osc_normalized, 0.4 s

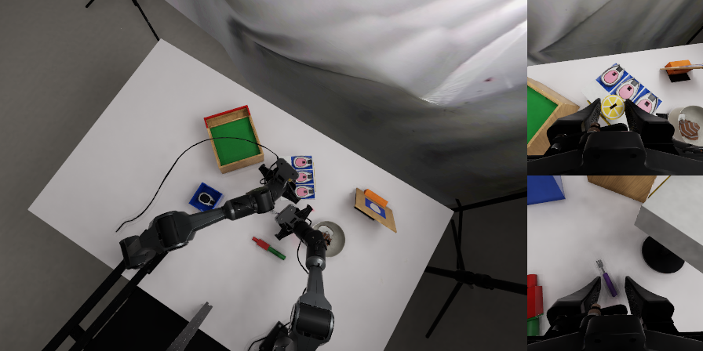R 385 -61 33, 16 55 -82, 96 -27 2, 40. L 484 2 178, 62 -12 -77, -20 -98 -1, 39. Camera 276 -30 1187, 16 10 -98, 54 -84 0

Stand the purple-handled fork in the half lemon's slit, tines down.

[0.008, -0.033, -0.038, -0.018, -0.001, 0.235, 0.31, 0.000, 0.003, -0.048, 0.011, -0.004, -0.551, 0.30]
